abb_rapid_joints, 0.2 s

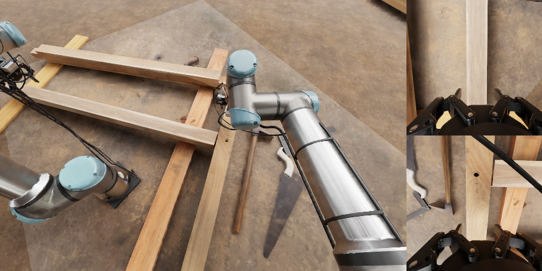R joints 131 -50 62 -116 -96 17, 556 182 174, 25 7 -97, -38 92 -3, 86. L joints 163 -68 93 -115 -90 -39, 61 1048 136, 0 0 -100, -93 -37 0, 88. Camera 153 30 761, 34 27 -90, 62 -79 0
T_ROB_R: MoveAbsJ [130.6,-49.5,62.1,-116.2,-96.5,16.9], vmax, fine, tool0;
T_ROB_R: g_MoveTo 85.9;
T_ROB_L: MoveAbsJ [162.7,-68.5,93.0,-114.7,-90.3,-39.2], vmax, fine, tool0;
T_ROB_L: g_MoveTo 87.6;

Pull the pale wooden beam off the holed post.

T_ROB_R: MoveAbsJ [130.6,-48.3,63.0,-118.2,-96.9,16.8], vmax, fine, tool0;
T_ROB_R: g_MoveTo 87.6;
T_ROB_L: MoveAbsJ [162.6,-67.6,94.2,-116.6,-90.2,-39.4], vmax, fine, tool0;
